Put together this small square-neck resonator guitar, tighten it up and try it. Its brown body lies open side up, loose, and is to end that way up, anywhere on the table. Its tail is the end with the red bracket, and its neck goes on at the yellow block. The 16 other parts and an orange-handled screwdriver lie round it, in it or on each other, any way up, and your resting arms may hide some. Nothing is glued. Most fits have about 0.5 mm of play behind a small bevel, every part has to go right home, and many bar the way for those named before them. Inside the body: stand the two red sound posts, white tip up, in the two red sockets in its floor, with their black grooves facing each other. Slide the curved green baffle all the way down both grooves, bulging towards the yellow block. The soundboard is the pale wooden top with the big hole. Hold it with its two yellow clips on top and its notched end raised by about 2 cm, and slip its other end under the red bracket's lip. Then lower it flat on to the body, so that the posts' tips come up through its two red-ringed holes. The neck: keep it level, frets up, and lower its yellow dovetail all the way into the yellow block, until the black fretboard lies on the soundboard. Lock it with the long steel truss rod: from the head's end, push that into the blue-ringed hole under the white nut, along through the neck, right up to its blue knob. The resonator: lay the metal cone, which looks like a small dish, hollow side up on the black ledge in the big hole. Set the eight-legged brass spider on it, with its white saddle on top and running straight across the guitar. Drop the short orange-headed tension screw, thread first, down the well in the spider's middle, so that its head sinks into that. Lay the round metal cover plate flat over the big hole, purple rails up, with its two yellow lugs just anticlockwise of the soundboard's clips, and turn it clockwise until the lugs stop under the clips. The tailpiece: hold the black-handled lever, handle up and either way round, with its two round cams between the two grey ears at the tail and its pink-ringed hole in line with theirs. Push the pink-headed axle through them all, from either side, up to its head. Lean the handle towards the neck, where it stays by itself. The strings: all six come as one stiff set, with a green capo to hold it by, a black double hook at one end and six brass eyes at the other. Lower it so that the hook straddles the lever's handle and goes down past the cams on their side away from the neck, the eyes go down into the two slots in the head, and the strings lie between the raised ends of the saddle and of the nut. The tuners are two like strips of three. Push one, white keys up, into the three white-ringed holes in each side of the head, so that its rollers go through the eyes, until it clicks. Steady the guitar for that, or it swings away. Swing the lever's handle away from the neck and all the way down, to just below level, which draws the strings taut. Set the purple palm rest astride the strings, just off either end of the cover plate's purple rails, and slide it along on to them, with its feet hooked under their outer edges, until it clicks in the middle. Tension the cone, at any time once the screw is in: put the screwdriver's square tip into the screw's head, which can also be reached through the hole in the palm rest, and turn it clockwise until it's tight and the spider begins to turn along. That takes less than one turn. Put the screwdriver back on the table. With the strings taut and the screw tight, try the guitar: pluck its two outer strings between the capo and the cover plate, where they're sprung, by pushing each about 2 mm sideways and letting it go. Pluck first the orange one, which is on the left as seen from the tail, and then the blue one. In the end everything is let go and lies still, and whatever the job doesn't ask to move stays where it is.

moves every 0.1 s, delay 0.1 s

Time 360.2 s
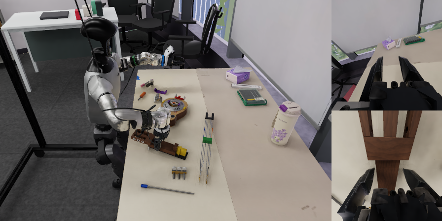C536 R492689441491599505536498593066e461632417 L527649575597514520516529406035e437649565

R497512498
R497509499
R497506498
R497504498
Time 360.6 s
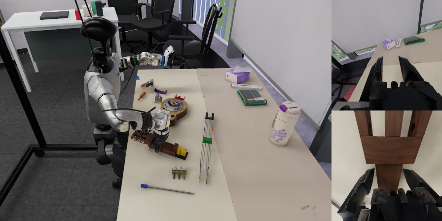C536 R492691441491599505537498593066e461633417 L527649575597514520516529406035e437649565

R497504499
R497504499
R497504499
R498503499
R499502499
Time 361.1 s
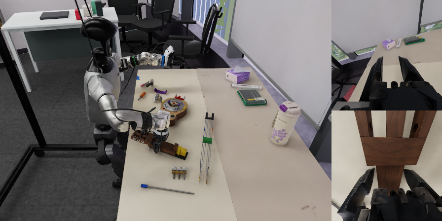C536 R491692440491599504537499593066e461633417 L527649575597514520516529406035e437649565

hold
hold
hold
hold
R500500500500500500463
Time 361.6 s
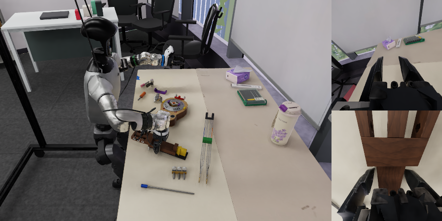C536 R491692440490599504536500593066e461633417 L527649575597514520516529406035e437649565

R500500500500500500463
R500500500500500500476
R500500501500500500486
R500500501500500500486
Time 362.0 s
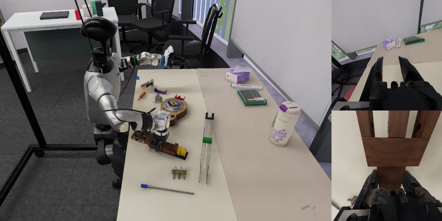C536 R491692440490599504536500593044e461633417 L527649575597514520516529406035e436648566

R500500500500500500486
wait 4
R499488503503501502490 L500495496501508499523
R498477506506503503490 L499489492502515497523
R497471513512505506490 L498484489503520495513
R497471517516507507490 L498483486503522494500
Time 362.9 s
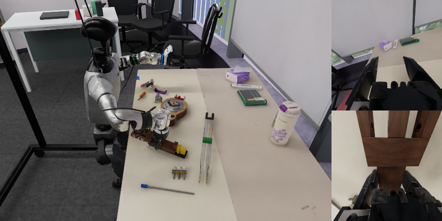C536 R490687442486599509539497592044e461631417 L526647573599513506502530405057e435647567

R500472523520508507490 L496483483504522495500
R503472523521509506490 L495485481505522495500
R506471525523508505490 L493487479506522496500
R508469527524507504490 L492489478506522496500
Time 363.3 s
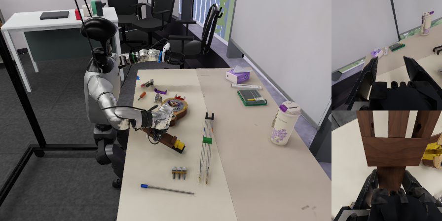C536 R489679449479592532548481585044e461630417 L525642566598508480478535409057e434645568

R509467529524506502490e504492502 L491491477506522496500
R510467530524506501490e504492502 L490494476506522496500
R508468529524506502490 L489496474506522496500
R508470529525506503490 L489499472506523497500
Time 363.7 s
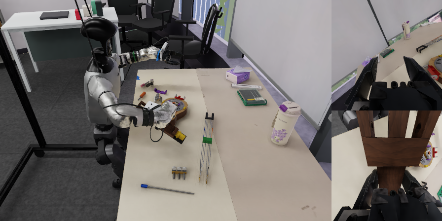C536 R492670458479580556555462574044e462629417 L521640557589506455457542420057e435644568

R509467531526505502490 L489501470506523497500
R510466531525505501490 L489504469505523497500
R509465530525505501490 L489508466504522497500
R509465530525505502490 L490509464504522497500
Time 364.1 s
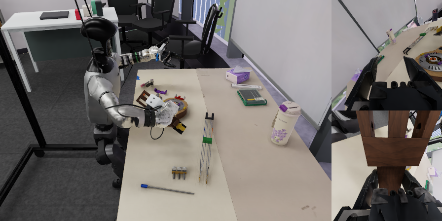C536 R494661468481561577560446558044e464630419 L517640546574506433439549438057e439645567

R507466530525505503490 L492509460504523497500
R507465529525505503490 L493509458503523497500
R505474520518504502490 L495508471502515499500
R505475518517503502490 L496508470502514499500
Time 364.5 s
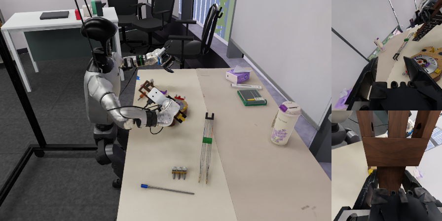C536 R496653478482539590566436540044e465632420 L515642533555506417428554456057e445648564

R505474519517504503490 L496506465502516498500
R504475518516503502490 L497503467501515498500
R504474517516504502490 L496505467502515499500
R504474518518504503490 L495504463503516499500
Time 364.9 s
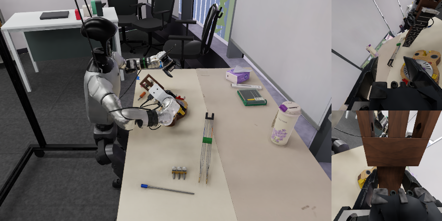C536 R496647483484524596570434528044e466634421 L514643523541507409423556470057e450649561

R503475516517504503490 L496503464503515498500
R504474515517504503490 L494503463504515498500
R504474514516505503490 L494502464504515498500
R504475514516505503490 L493501464504515498500
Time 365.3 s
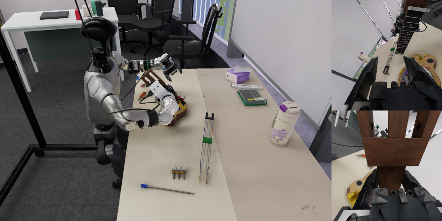C536 R497642489488506599574434513044e466636422 L512643510524509403421560486057e455649558

R503481508511503502490 L495502476503510499500
R503483506509503501490 L496502480503508499500
R503483504509503501490 L496501482502507499500
R502483505509503501490 L496499481502508499500
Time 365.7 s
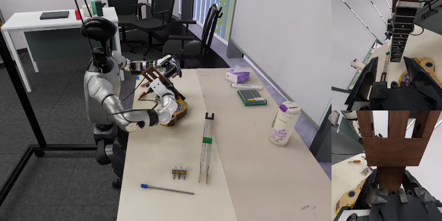C536 R498638492492496600577436504044e466638423 L510643503514513402421561496057e459649555

R502485504508503500490 L496500484502507499500
R502486503507502500490 L496499485502506499500
R502488503506502500490 L497500487501505499500
R501488503506502500490 L497499487501505499500
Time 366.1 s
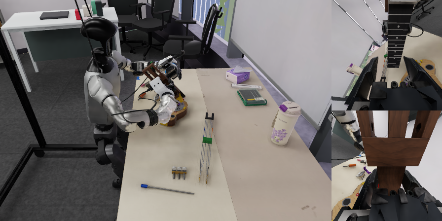C536 R498636493495490599578438498044e466638423 L509644499509515401422562502057e462649553

R501488502506502499490 L497499487501505499500
R501488502505501499490 L497499489501505499500
R501490502504501499490 L497499491501504499500
R501491501503501499490 L498498494
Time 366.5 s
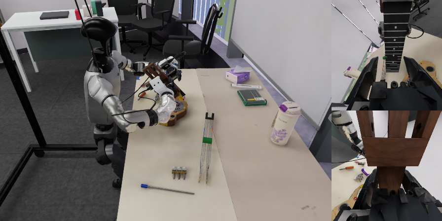C536 R499635494497486599579439494044e466639423 L509644496505516401422563506057e463649552

R500491500503500498490 L499498495
R500493500502500498490 L499498496
R500493500502500498490 L499498496
R500492499502500498490 L499498496
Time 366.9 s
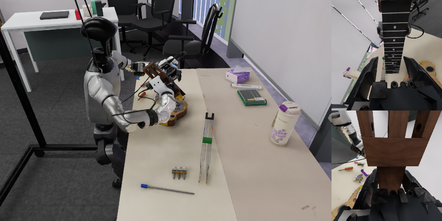C536 R499634494497486599579439493044e466639423 L509644496504516401423563507057e463649552

R500493499 L499498497
R500495500
R500497500
R500498500
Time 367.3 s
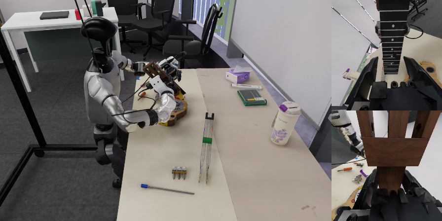C536 R499633494497484599578438493044e466639423 L508644495503516401423563508057e464649551

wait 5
L500501492
L500503486
L500504483
L500505486
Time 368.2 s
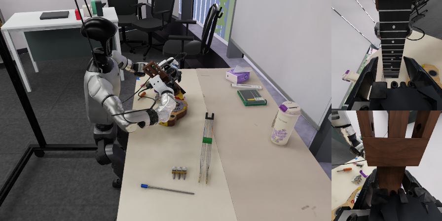C536 R499633494497484599578438493044e466639423 L508644491503515401423563507057e464649550

L501504491
L501504493
L501503493
L501504492
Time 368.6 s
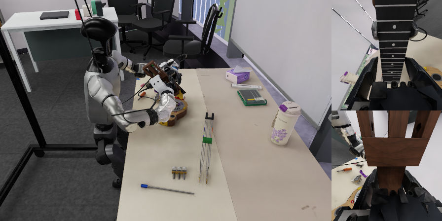C536 R499633494497484599578438493044e466639423 L508644488503515401423563507057e465650549

L501503491
L501503492
L501502495
L500502498
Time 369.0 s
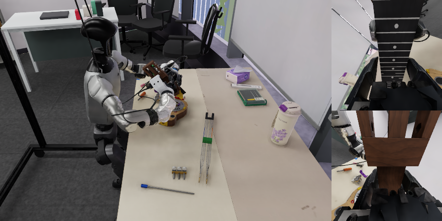C536 R499633494497484599578438493044e466639423 L508645485503515401423563507057e465650548

hold
hold
L501502500
L501502500
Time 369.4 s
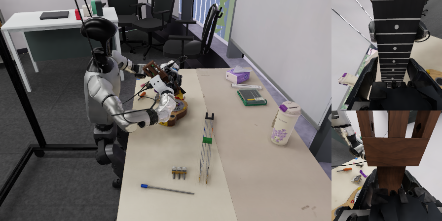C536 R499633494497484599578438493044e466639423 L508645485503515401423563508057e465650548

L501502500
hold
hold
hold
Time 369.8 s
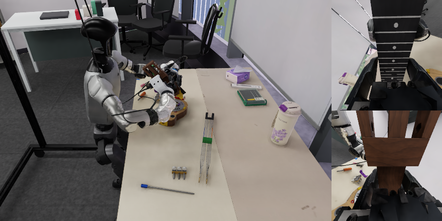C536 R499633494497484599578438493044e466639423 L508645485503516401423563508057e465650548

hold
L500500500500500500471
L500500500500500500471
L500500500500500500483
L500499500500500500485
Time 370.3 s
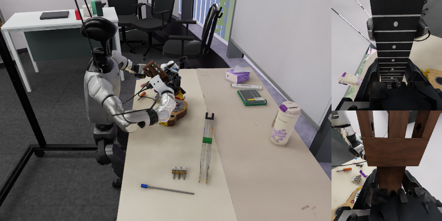C536 R499633494497484599578438492044e466639423 L508645485503516401423563508044e466650548

L500500500500500500485
L500500500500500500485
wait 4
R500500500500500500514
R500500500500500500513
R500500500500500500510
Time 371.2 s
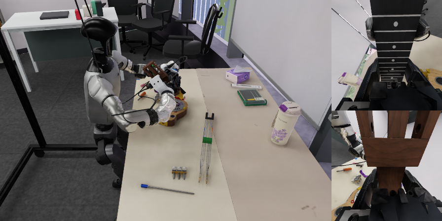C536 R499632494497484599578438492055e466639423 L508645485503517401423563508044e466650548

hold
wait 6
R500504486
R501507471500501501500
R499511465501505503500
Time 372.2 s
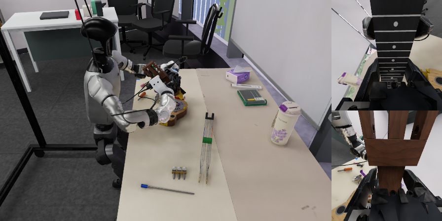C536 R499634490497485599578438493055e464638421 L508645485503516401423563508044e466650548

R497512468501509505500
R490517476501513508500
R485519482501516510500
R479524488500516511500
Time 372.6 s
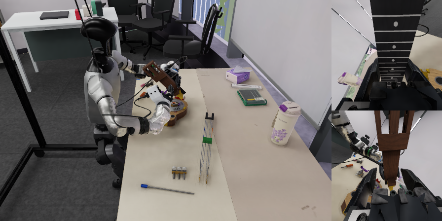C536 R497640480515484598582447479055e455637415 L508645485503516401423563508044e466650548

R476524491499516512500
R473525493499515513500 L496502496507500500490
R470526495499515514500 L493504492515500500490
R469526497500515515500 L490509488521500500490
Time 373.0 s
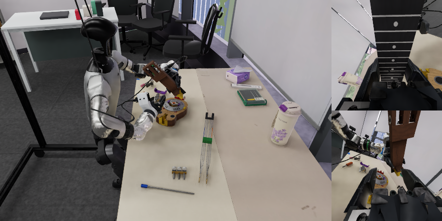C536 R489648476538488592583460461055e445633410 L508645485504523403423563512044e466648548

R468526497500515516500 L489513488522499501490
R469525497500515516500 L490518490522498503490
R470525496500515516500 L491521492522497503490
R471525494500515516500 L492524495522496503490
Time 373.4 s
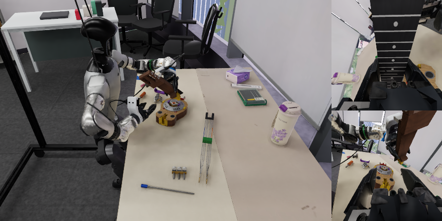C536 R480656474557496582579476444055e437630408 L504649481504547412422556526044e468643550

R472525492501515516500 L493526497522495503490
R472526491500516516500e480505499 L494527499522495504490
R473527490500516516500e478508500 L494528499522495505490
R473527490499516514500 L494529500522495505490
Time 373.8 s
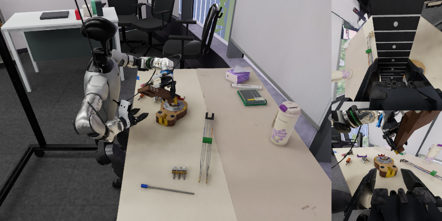C536 R472665470573509568568491428055e432631408 L502657480505567426418545535044e471639548

R474526489499516513500 L494529500522495505490
R469529489498516515500 L495528500522495505490
R467532489497515517500 L495527500521495505490
R474523495498509512500 L497519502515497504490
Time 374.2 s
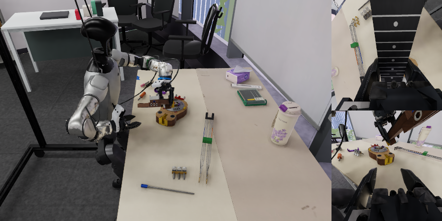C536 R465674465584521551552498415055e425634409 L499666479503583445414531542044e475636543

R482512500499503507500 L498519502515496504490
R487505503500499504500 L498519501518497503490
R488504503501499504500 L496520498521497503490
R489504503501499504500 L496520500522496503490
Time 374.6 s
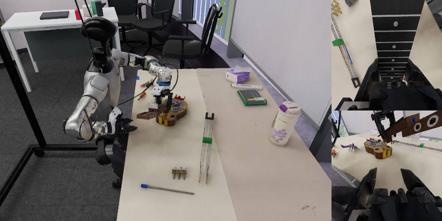C536 R464676464585523547549497413055e423636409 L497671478499593462413518546044e478633536

R489503503501499504500 L499514502515496502490
R492502503501499503500 L499512502514497500490
R495501502 L500509501513497500490
R497500502 L498508498514498499490
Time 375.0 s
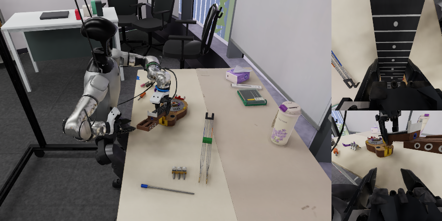C536 R461677464584526548549499413055e422636409 L494676477498598479412508547044e481630528

R498500501 L501506501510497499490
L502506501509497499490
L500505499510498499490
L500505498511498498490
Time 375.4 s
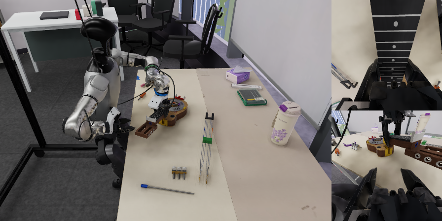C536 R461677465584526548550500413055e422636409 L493677476497599490411502546044e481628521

L500505499511497498490
L502503501508497498490e499491486
L503501502504498498490e500492493
L503501503
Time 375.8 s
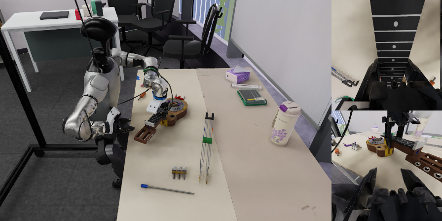C536 R461677465584526548550500413055e422636409 L492678475499600500411500546044e481626516

L502502502
L503501501
L503500501
L502500501
